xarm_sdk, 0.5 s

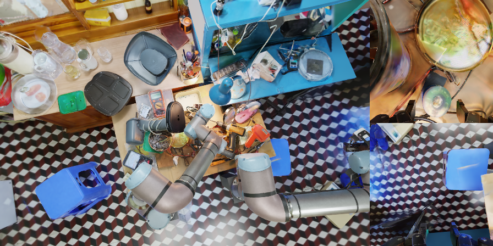R 133 -716 400, 20 -16 -97, 20 97 -12, 37. L 461 -68 53, -2 17 -99, 79 60 9, 63. Camera 258 53 1395, 17 -4 -98, -25 -97 0
right.set_servo_cartesian([133.2, -716.4, 400.4, -172.8, 13.3, 169.9])
right.set_gripper_position(364)
left.set_servo_cartesian([460.8, -68.2, 53.4, 175.0, -8.5, 127.9])
left.set_gripper_position(607)

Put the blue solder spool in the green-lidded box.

right.set_servo_cartesian([133.2, -716.3, 400.4, -172.8, 13.2, 169.9])
right.set_gripper_position(372)
left.set_servo_cartesian([459.9, -62.5, 22.2, 175.0, -8.5, 127.8])
